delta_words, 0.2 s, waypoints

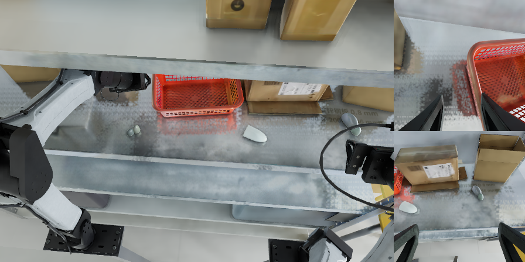R 370 509 253, 9 56 83, 99 -1 -11, 98. L -171 641 541, 32 77 55, 94 -31 -11, 48. Camera 739, 0 87 50, 100 0 0

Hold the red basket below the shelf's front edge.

L right 23 down 6 near 15 tipnear 4 ccw 9 tipleft 1 open 1
